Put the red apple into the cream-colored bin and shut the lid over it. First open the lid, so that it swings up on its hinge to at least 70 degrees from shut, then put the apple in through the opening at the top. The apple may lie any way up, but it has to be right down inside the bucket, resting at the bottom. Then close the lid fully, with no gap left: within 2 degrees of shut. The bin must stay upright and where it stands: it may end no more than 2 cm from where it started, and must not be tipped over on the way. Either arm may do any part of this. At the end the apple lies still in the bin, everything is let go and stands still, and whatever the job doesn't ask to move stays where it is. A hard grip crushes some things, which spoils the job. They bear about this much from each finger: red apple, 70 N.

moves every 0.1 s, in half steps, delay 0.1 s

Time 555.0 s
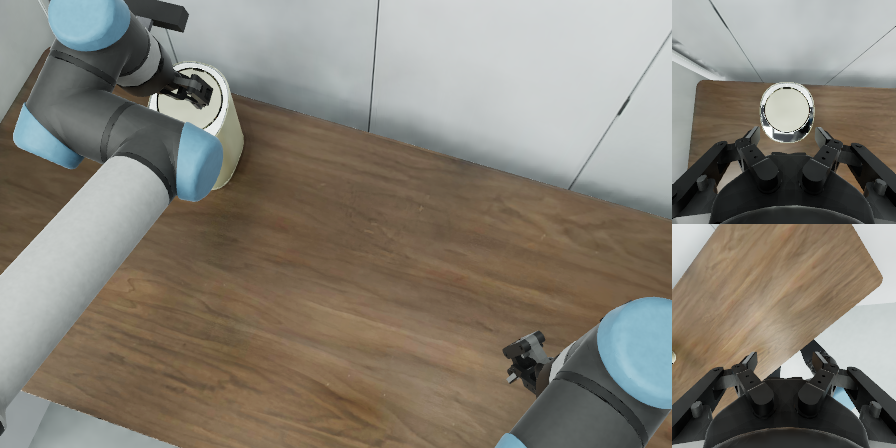C566 R553698283498600500549501413085 L439723401508595529596500473085

hold
hold
hold
hold
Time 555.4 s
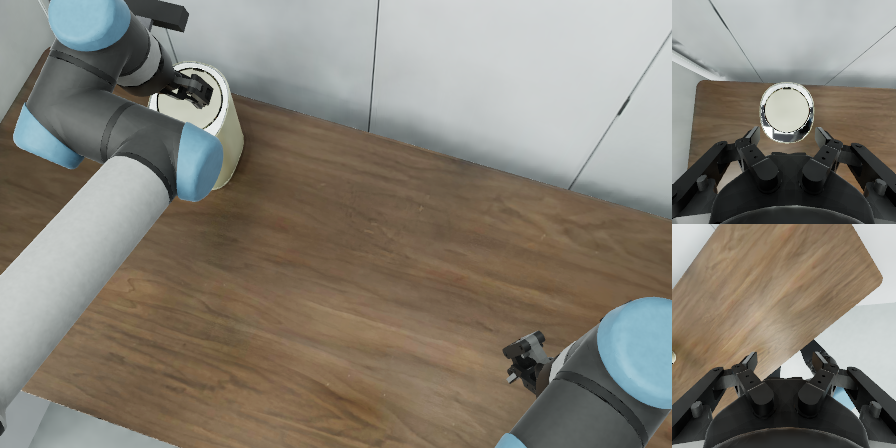C566 R553698283498600500549501413085 L439723401508595530596500473085

hold
hold
hold
hold
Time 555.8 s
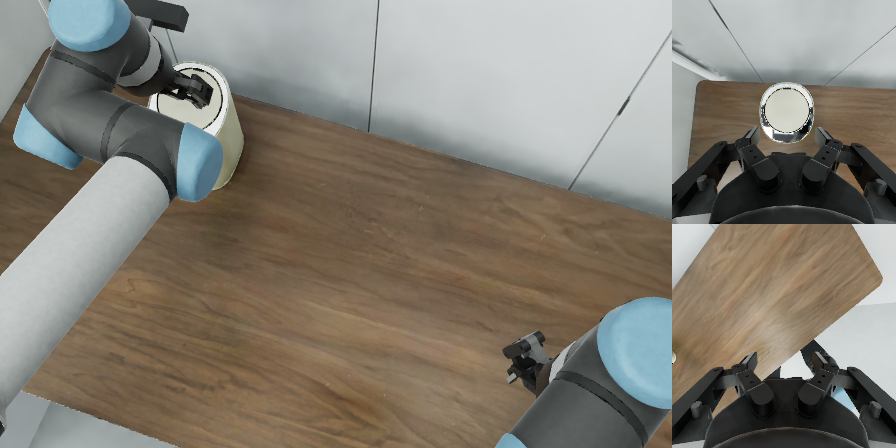C566 R553698283498600500549501413085 L439724401508595530596500473085

hold
hold
hold
hold
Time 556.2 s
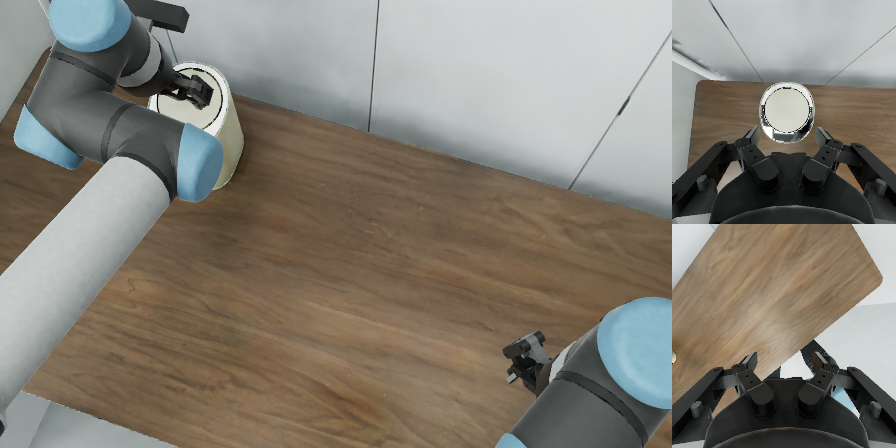C566 R553698283498600500549501413085 L439724401508595529596500473085

done
